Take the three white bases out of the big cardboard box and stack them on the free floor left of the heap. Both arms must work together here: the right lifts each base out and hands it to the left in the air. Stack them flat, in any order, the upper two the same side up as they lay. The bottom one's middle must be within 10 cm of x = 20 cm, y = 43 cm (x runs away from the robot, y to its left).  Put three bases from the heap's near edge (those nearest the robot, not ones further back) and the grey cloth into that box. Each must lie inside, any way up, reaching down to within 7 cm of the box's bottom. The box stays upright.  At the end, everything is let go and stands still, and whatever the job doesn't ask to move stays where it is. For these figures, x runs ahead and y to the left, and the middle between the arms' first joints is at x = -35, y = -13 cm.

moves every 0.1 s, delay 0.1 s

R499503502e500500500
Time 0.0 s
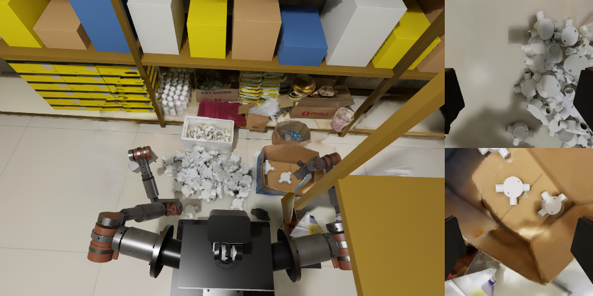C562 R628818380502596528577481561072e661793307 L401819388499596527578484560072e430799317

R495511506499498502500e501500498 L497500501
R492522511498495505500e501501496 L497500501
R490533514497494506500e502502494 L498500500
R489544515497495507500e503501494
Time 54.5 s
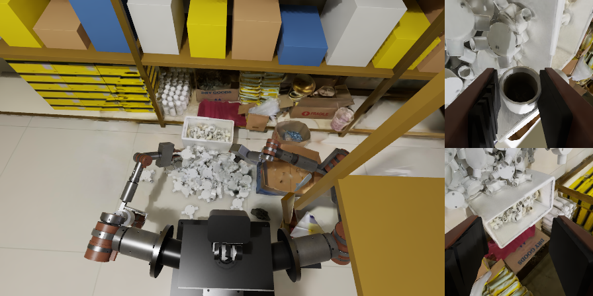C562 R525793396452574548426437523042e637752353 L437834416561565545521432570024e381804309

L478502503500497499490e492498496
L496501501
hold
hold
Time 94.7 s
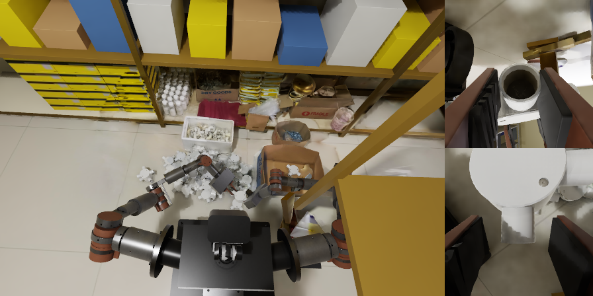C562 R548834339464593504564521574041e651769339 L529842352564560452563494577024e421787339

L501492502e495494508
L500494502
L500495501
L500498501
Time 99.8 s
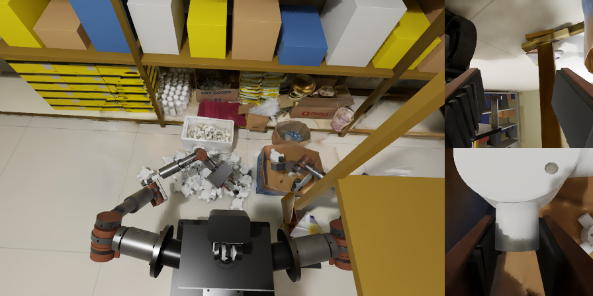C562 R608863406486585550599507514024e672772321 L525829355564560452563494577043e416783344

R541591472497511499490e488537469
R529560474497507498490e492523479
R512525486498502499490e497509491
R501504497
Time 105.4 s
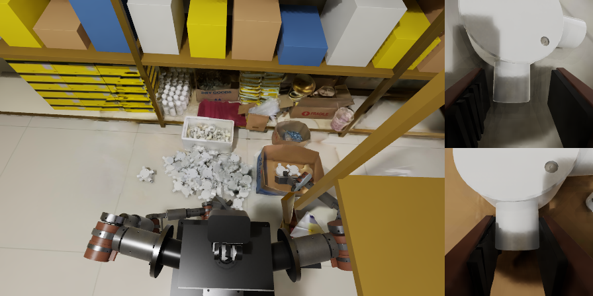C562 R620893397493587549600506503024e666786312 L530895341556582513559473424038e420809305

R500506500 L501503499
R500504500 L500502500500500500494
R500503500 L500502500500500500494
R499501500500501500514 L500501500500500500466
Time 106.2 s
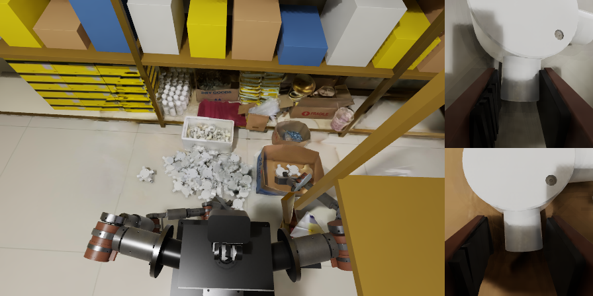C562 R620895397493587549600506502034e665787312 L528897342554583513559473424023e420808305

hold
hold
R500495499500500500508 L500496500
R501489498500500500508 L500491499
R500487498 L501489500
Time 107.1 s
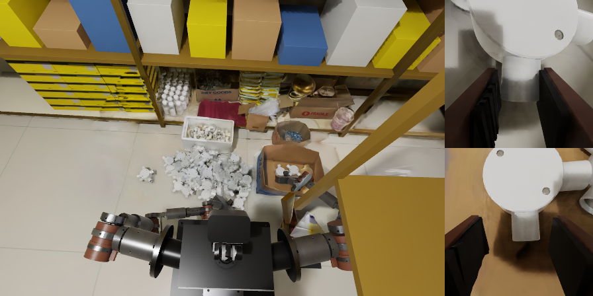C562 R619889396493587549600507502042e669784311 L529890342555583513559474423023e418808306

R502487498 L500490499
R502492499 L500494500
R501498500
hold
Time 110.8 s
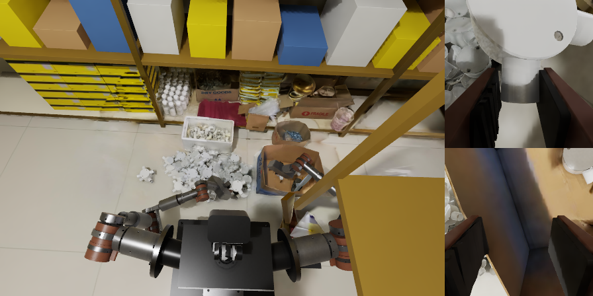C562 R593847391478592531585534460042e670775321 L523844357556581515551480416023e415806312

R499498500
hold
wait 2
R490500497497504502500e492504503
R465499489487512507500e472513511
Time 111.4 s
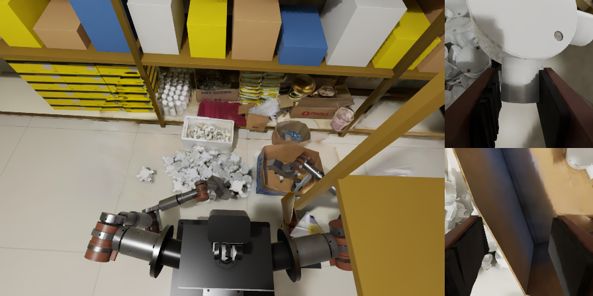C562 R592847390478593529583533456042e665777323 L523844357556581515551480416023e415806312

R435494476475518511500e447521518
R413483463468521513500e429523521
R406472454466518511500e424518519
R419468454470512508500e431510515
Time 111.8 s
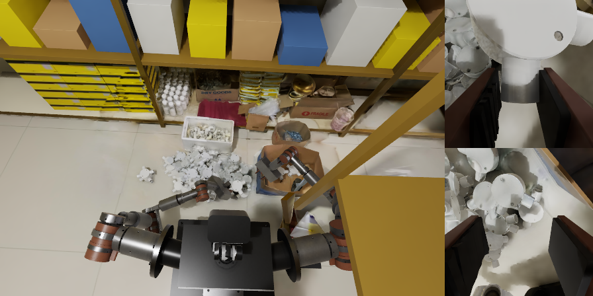C562 R565843378468595500563522425042e648783329 L523844357556581515551480416023e415806312

R447474468480506505500e455504508
R478488487492502502500e481501503
R496497499
hold
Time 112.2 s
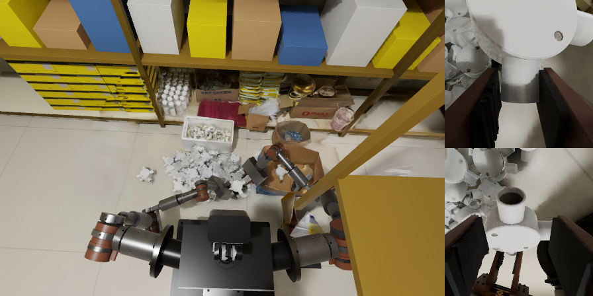C562 R546834367461590481555507417042e631785333 L523844357556581515551480416023e415806312

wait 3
L503494498
L505489497499498499490
L504492498
L504492497
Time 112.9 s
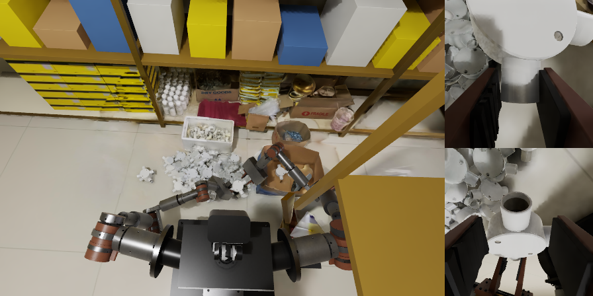C562 R546834368461590481555507417042e631785333 L525842356557581515552478417023e416806311

L505490496499498499490
L504493497
L502492499
L502489500
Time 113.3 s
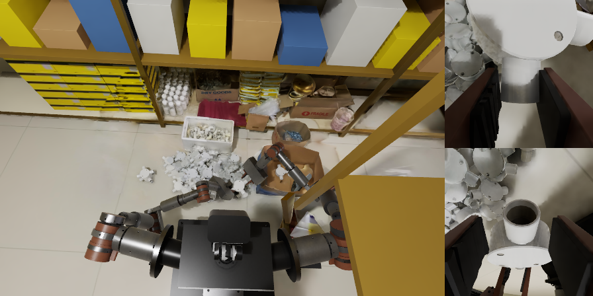C562 R546834368461590481555507417042e631785333 L525839354557580515554477419023e418806311

L502489501
L502490501
L501492501
L501494500
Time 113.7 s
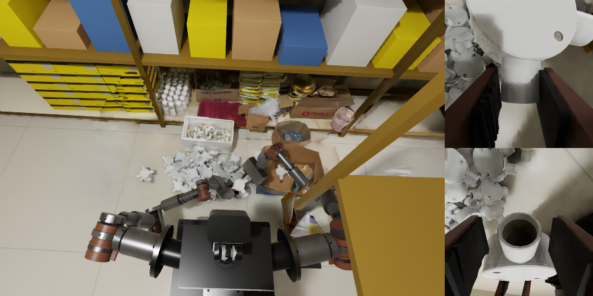C562 R546834368461590481555507417042e631785333 L526834355557580516554477419023e419806312

L501497500
hold
hold
hold
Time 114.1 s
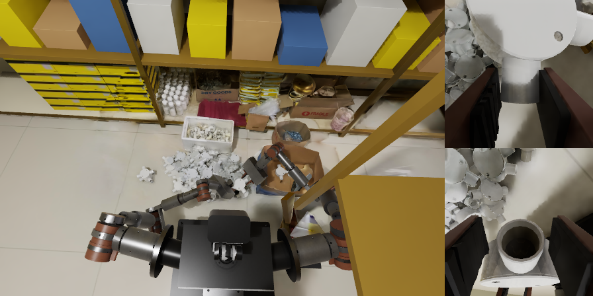C562 R546834368461590481555507417042e631785333 L526834355558580516554477419023e420805312

hold
R500500500501500500460
R499500499500500500460
R500501499500500500476
R500500500500500500476
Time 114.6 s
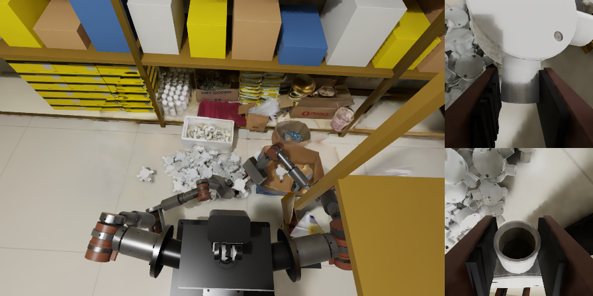C562 R547834367461590481556507417025e631785333 L526834355557580516554477419023e420805312

R500500500500500500476
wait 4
L500500500500500500521
L500500500500500500521
L500500500500500500512
hold
hold
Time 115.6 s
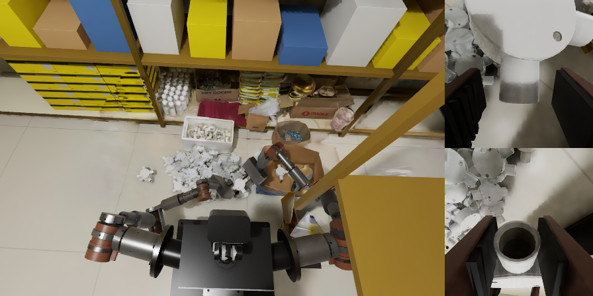C562 R547834367461590481555506417025e631785333 L526834355557580516554477419043e420805313

hold
L498495500
L496490500
L496488501
L496487501
L496487501
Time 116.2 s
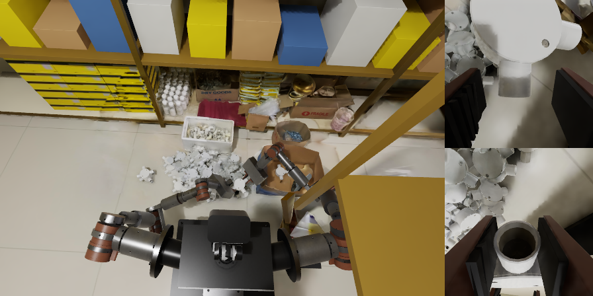C562 R547834367461590481555506417025e631785333 L525829355558580515553477419043e420805313

L496488501
L496488501
L495487501
L498492501
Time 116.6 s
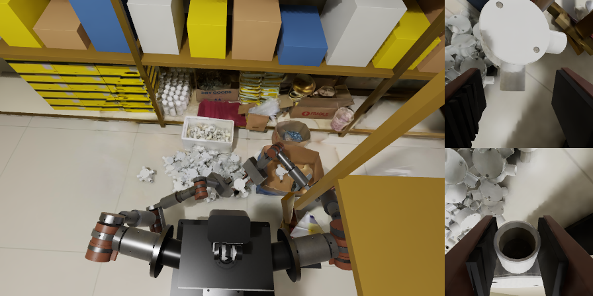C562 R547834367461590481555506417025e631785333 L524823355558580515553477419043e420804315

L500498501
hold
hold
R513504510499504500490e508500499
R547512535498515500490e529498496
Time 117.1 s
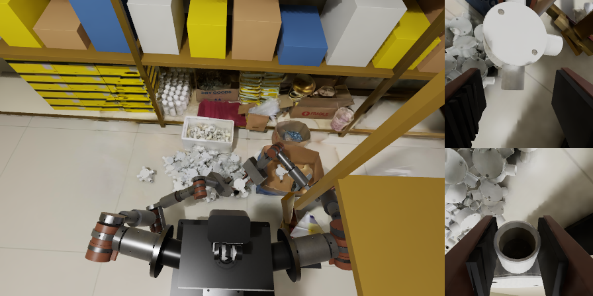C562 R547834368460590481554506416025e634785333 L524822355558580515553477418043e420804316

R590520563497528499490e552494491
R627520576498535498490e565489487
R643511572501535498490e567484484
R632500557503530497490e557481484
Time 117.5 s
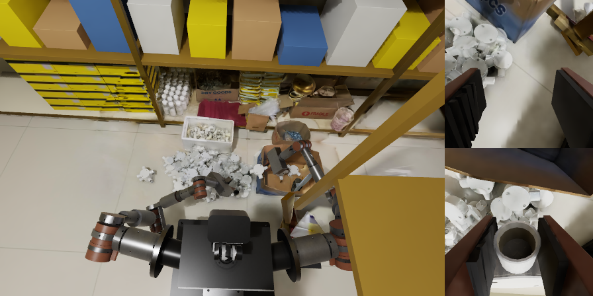C562 R596841397457590500510505401025e654781328 L524822355558580515553477418043e420804316

R589496533503520498490e536486489
R537497512501508499490e515494495
R507501501
hold
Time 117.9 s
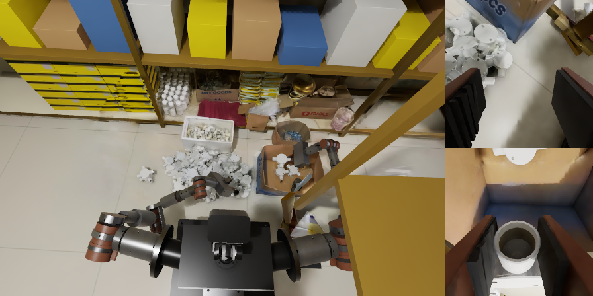C562 R619840405459591510492507401024e666777324 L524822355558580515553477418043e420804316

hold
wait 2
R499514498500501500490e497506497
R498550490497503501490e487520489
R497589473493506502490e476534480
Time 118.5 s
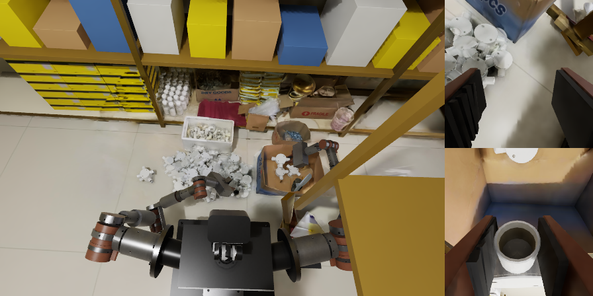C562 R618848405459591510490507401024e663781322 L524822355558580515553477418043e420804316

R495611454491507501490e471540472
R495606443491506500490e472536471
R495571454493503500490e480524479
R498528478496501500490e491509491
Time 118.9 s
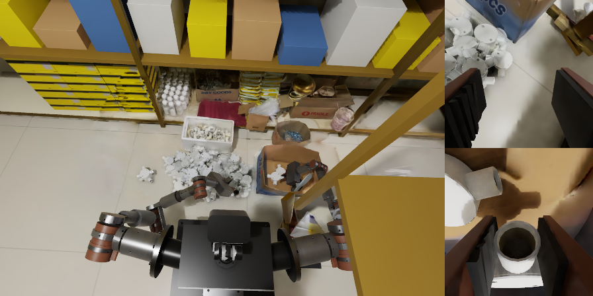C562 R616889384459591501483494402024e654793314 L524822355558580515553477418043e420804316

R498504496
hold
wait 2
R500505501
R500510500
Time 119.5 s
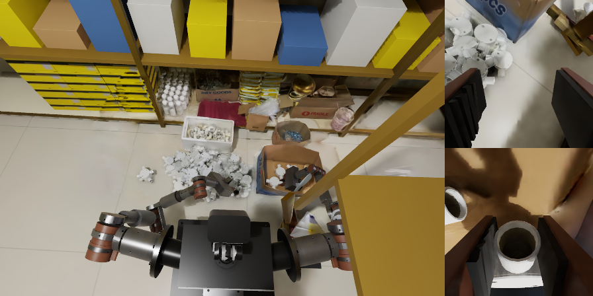C562 R616891384459591502482494402024e651795313 L524822355558580515553477418043e420804316

R500511500
R500510500
R500507501
R499506500
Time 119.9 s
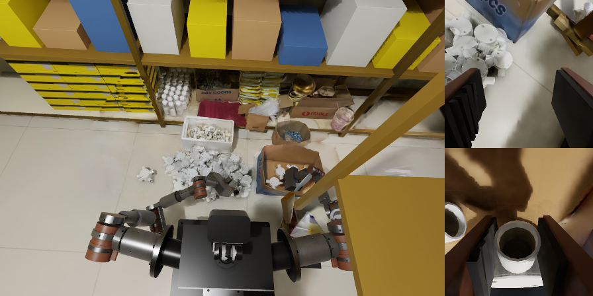C562 R616895384459591502482494402024e649795314 L524822355558580515553477418043e420804316

R499504500
R500503500
R500501500501500500514
R500500500501500500509
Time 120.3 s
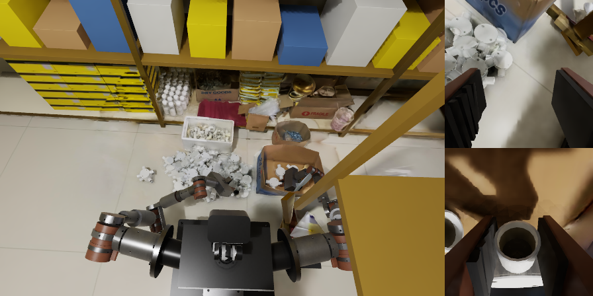C562 R616896385459591502483494402029e648795315 L524822355558580515553477418043e420804316

hold
hold
hold
hold
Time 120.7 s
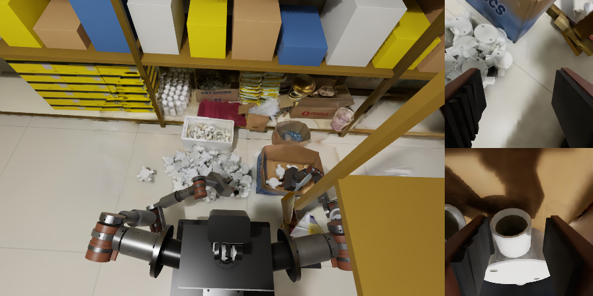C562 R616896385459591503483495402034e648795314 L524822355558580515553477418043e420804316

hold
R500494501500500500508
R501489501500500500508
R502488501
R503488500
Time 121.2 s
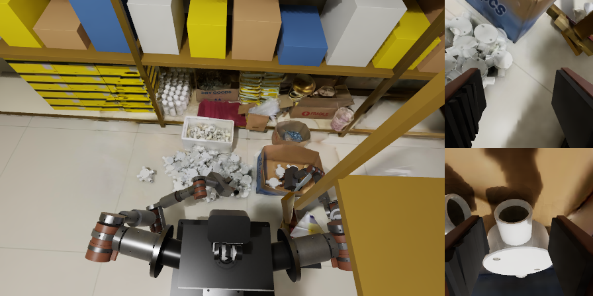C562 R616892386459591503483495402041e650795313 L524822355558580515553477418043e420804316

R502487500
R502487500
R502488500
R502488500
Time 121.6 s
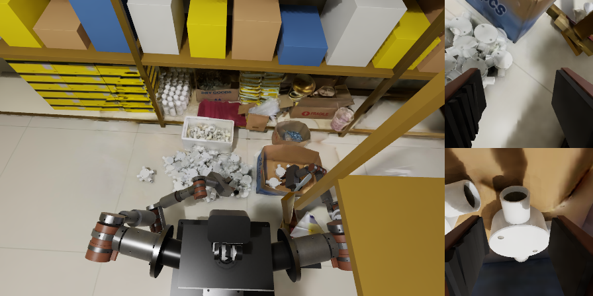C562 R616887386458591503483495402041e653794312 L524822355558580515553477418043e420804316

R502493500
hold
hold
hold
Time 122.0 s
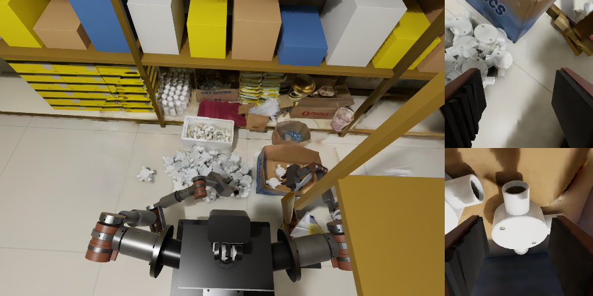C562 R617885386459591503483496402041e657792312 L524822355558580515553477418043e420804316

R505477509e508493504
R515427523500501501500e527478511
R523391526e541466514
R522410516502499499500e534470510
R512461505e515486504
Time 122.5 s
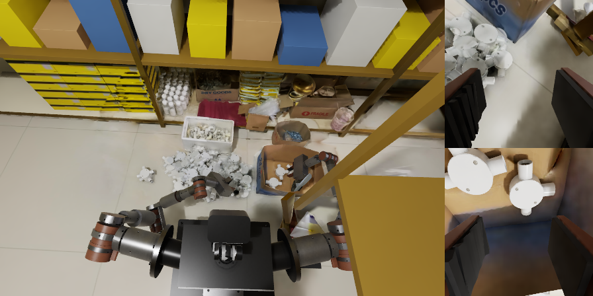C562 R624849393458591504483496402041e665786315 L524822355558580515553477418043e420804316

R503493502
hold
hold
hold
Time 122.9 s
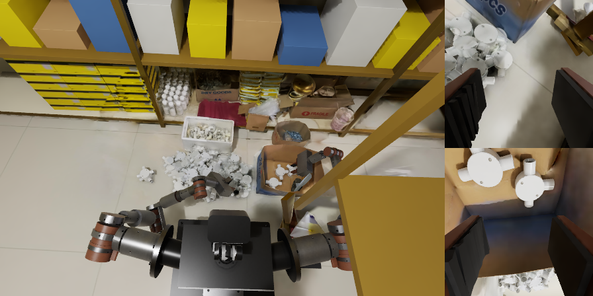C562 R625848393458591503483496402041e668783316 L524822355558580515553477418043e420804316

hold
hold
hold
hold
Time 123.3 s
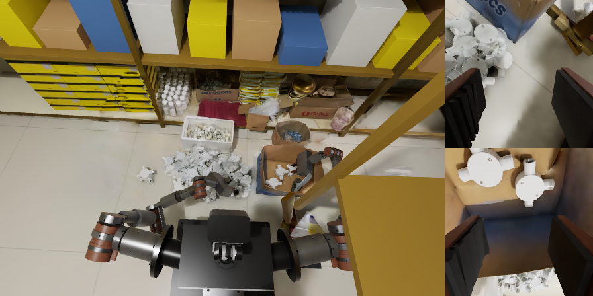C562 R625848393458591503483496402041e668783316 L524822355558580515553477418043e420804316

hold
hold
hold
hold
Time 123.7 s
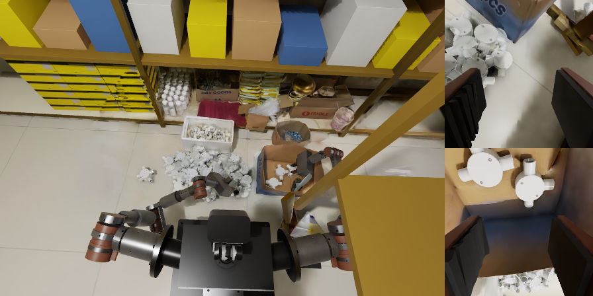C562 R625848393458591503483496402041e668783316 L524822355558580515553477418043e420804316

hold
hold
hold
hold
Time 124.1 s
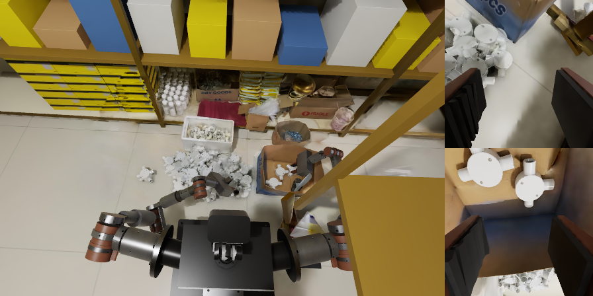C562 R625848393458591503483496402041e668783316 L524822355558580515553477418043e420804316

done
